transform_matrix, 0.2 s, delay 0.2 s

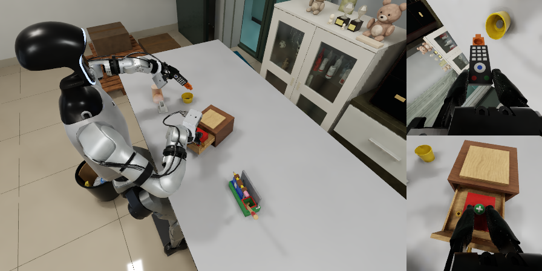R 314 -25 79, 64 41 -65, 54 -84 0, 19. L 357 304 145, 82 4 -57, -51 49 -71, 38. Camera 63 -555 719, 31 59 -74, 89 -46 0
right matrix: 0.545 0.538 0.643 0.314 0.349 -0.843 0.409 -0.025 0.762 0.001 -0.647 0.079; gripper: 0.019
left matrix: -0.254 -0.514 0.820 0.357 -0.873 0.487 0.035 0.304 -0.417 -0.706 -0.572 0.145; gripper: 0.038

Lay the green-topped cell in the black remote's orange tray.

right matrix: 0.546 0.537 0.643 0.313 0.349 -0.843 0.409 -0.026 0.762 0.001 -0.648 0.090; gripper: 0.000
left matrix: -0.305 -0.561 0.770 0.351 -0.883 0.468 -0.008 0.293 -0.356 -0.683 -0.638 0.146; gripper: 0.000
